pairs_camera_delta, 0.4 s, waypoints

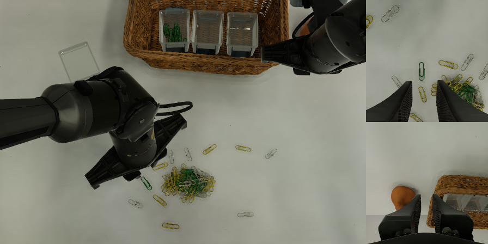R 195 -94 679, 1 7 100, -100 1 1, 16. L -66 70 693, 1 42 91, 81 -53 23, 23. Camera 724, -1 -43 -91

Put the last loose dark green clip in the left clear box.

R: position x=+0 y=+0 z=+0 rotation rx=-0.2 ry=-0.1 rz=-0.3 grip=-1 | L: position x=+0 y=+16 z=+14 rotation rx=-0.7 ry=-0.7 rz=-0.3 grip=+1
